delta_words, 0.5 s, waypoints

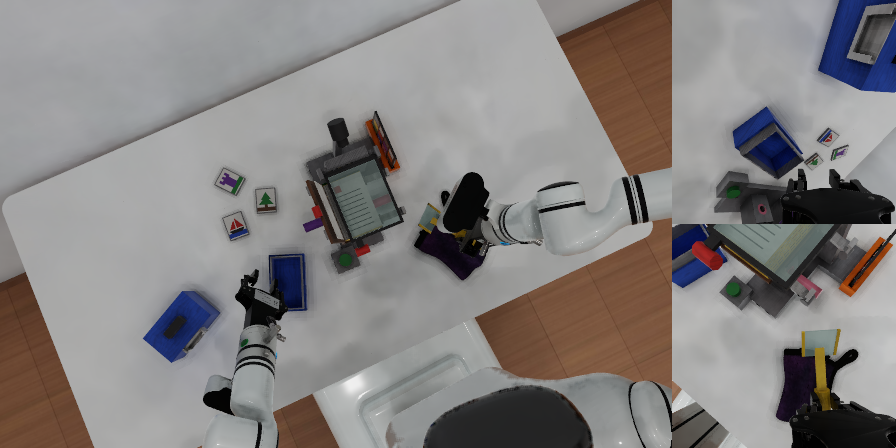R 246 1012 98, -14 99 1, 42 5 91, 19. L -120 971 11, -4 78 63, -83 -38 42, 34. Camera 1087, 1 99 12, 100 -1 0

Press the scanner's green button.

R down 37 near 19 tipnear 1 cw 7 tipright 3 close 19 L left 45 down 15 away 39 tipnear 3 ccw 16 tipright 7 open 12
